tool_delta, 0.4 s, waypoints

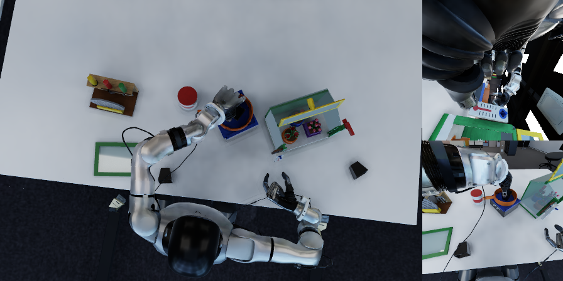R 200 1400 96, -9 -7 99, 100 -2 8, 39, tips -14 -71 135, -14 -123 132, 0 -81 80, 14 -82 76, 29 -85 72. L 70 1362 297, 17 98 -10, 56 -2 83, 53, tips -11 60 137, -13 126 133, -1 80 80, 14 84 74, 31 84 74. Camera 1461, 0 99 15, 100 0 0

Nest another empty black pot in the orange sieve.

R514546507454508539501t500500500i500501500 L504485456508493501505t500500500i500500500r500500500
